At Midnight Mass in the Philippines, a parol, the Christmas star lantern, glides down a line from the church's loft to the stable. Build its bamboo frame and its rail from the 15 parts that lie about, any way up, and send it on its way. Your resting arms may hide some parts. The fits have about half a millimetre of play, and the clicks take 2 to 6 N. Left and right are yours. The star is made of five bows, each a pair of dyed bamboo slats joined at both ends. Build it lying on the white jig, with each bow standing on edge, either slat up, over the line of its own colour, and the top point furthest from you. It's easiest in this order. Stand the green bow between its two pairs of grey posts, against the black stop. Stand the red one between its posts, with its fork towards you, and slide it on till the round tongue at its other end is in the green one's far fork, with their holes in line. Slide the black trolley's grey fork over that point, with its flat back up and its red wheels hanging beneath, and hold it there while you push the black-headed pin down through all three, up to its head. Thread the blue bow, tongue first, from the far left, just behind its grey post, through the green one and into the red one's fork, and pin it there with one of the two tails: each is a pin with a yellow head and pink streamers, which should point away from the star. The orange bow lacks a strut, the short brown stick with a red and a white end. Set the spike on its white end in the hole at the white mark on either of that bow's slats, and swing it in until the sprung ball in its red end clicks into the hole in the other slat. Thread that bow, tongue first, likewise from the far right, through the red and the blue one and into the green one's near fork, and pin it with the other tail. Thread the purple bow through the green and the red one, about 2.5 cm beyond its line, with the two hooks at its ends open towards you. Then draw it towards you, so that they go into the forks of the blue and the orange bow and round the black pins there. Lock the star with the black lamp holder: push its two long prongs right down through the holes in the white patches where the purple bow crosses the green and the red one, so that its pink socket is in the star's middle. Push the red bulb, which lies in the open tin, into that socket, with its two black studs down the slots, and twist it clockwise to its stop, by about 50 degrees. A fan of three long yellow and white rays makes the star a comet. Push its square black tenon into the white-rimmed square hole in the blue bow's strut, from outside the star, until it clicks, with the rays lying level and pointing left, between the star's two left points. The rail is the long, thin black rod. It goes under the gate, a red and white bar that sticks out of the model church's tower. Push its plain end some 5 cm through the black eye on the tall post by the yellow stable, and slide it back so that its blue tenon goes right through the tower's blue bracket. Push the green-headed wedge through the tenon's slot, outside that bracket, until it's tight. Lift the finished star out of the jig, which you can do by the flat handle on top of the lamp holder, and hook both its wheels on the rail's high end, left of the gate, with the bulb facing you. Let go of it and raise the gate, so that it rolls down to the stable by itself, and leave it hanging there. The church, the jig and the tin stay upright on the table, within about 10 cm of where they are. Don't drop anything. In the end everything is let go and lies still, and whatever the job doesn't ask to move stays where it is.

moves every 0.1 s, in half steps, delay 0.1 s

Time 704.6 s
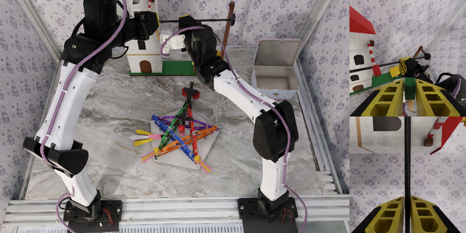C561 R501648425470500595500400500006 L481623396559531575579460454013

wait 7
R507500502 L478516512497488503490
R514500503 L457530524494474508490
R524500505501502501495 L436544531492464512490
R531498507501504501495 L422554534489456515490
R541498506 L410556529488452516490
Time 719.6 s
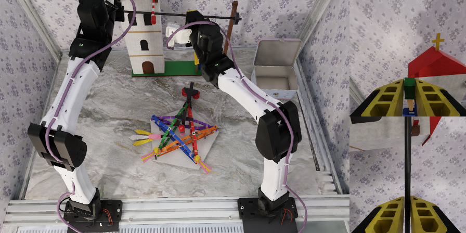C561 R506644427474496596510400498006 L445621424497502600599512503013

L500492497
L499492499
L499492499
L499494499
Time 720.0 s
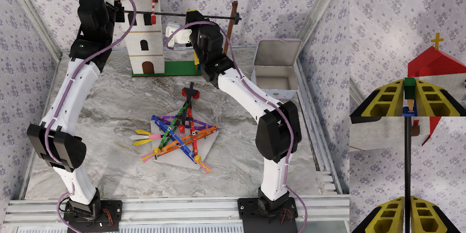C561 R506644427474496596510400498006 L446621424497501600599511503013

L499494499
hold
hold
hold
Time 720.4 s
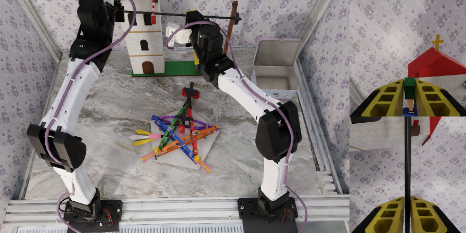C561 R506644427474496596510400498006 L445621424497500600599511503013

hold
L500500500
L500504500
L500506500
L500510500
L499512501
L500514503
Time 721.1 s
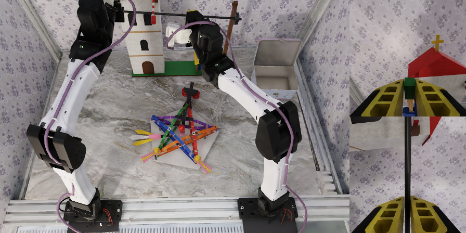C561 R506644427474496596510400498006 L445621424497500600599511503013

L500512503
L499512501
L499512501
L499514501
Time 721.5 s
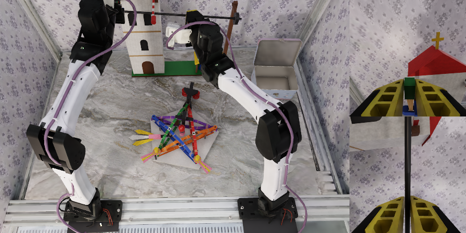C561 R506644427474496596510400498006 L445622424497499600599511503013

L499512501
L499510501
L499506501
L499504501
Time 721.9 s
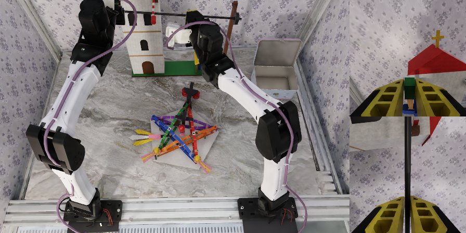C561 R506644427474496596510400498006 L445623424497500600599511503013

L499504501
L499504501
L499504501
L499504501
L499504501
L499504501
L499506501
L499504501
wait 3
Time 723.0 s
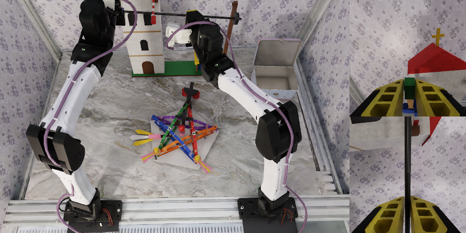C561 R506644427474496596510400498006 L445624424497500600599511503013

L500504500
L500508500
L500512500
L500514500
L500512500
L500512500
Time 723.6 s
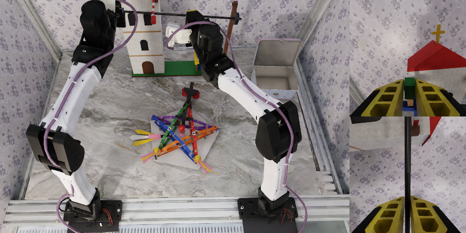C561 R506644427474496596510400498006 L445626424497500600599511503013

L500510500
L500508500
L500508500
L500510500
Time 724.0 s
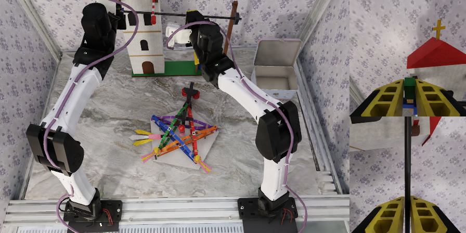C561 R506644427474496596510400498006 L445628424497500600599511503013

L501522501496500501490
L501534504491500502490
L503534506490500501490
L501538507489500502490
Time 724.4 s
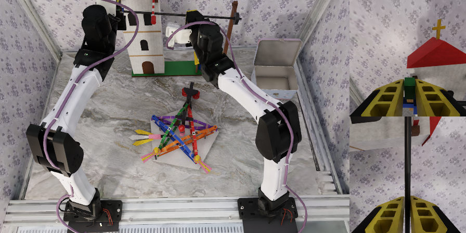C561 R506644427474496596510400498006 L445629424497500600599511503013

L503538506489500502490
L503536506489500502490
L503534506489500502490
L501532507489500502490
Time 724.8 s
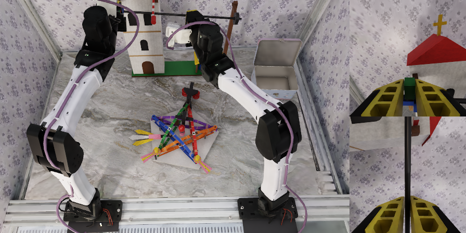C561 R506644427474496596510400498006 L445630424496500600599511503013

L501532507489500502490
L501532507489500502490
L503532506489500502490
L503532506489500502490
L501530507489500502490
L500514503496500501490
L499496499501500499490
L501496499
L501496499
hold
L499496499
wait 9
R500502500500500500525 L499496499500500500536
R500500500500500500525 L500496497500500500536
R500502500500500500518 L500496497500500500527
L500490497
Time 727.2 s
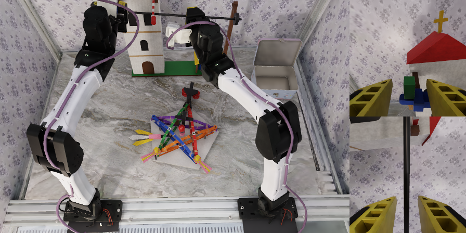C561 R506644427474496596510400498030 L445631424496502600599511503048

R505504479 L500488476
R512506459 L500488456
R531520442490502504500 L510494437500504506500
R547520427483502508500 L523492427497506514500
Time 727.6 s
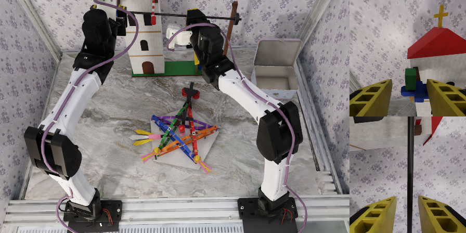C561 R507647424473498596508400500030 L444632419497504600599512503048

R545504437485502511500 L525494442495506515500
R557522456474504516500 L530514462486508526500
R565554473460506518500 L531534480479510536500
R573590479444508519500 L537552485470514544500
